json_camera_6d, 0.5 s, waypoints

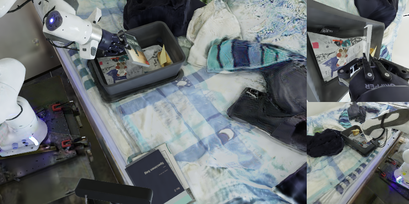R -108 -217 1275, 63 12 77, 68 -57 -46, 11. Camera 1173, 0 -49 -87
{"arm": {"position": [-0.108, -0.217, 1.275], "rotation": [-0.383, -0.809, 0.445, 0.677, -0.574, -0.462], "gripper": 0.011}}

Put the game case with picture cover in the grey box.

{"arm": {"position": [-0.116, -0.188, 1.310], "rotation": [-0.386, -0.801, 0.458, 0.674, -0.584, -0.454], "gripper": 0.025}}
